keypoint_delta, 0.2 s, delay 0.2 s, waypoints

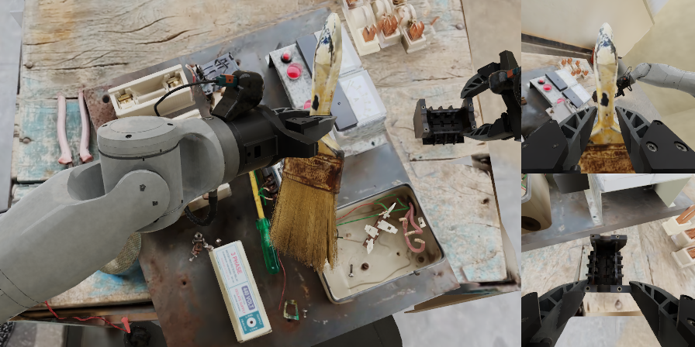R 361 919 380, -52 85 -1, -4 -1 100, 64. L 73 670 272, 74 51 43, 67 -59 -46, 28. Camera 946, 0 96 29, 100 0 0

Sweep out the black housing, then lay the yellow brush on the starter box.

R499506500502500485502500515 L492500486469537512503503484
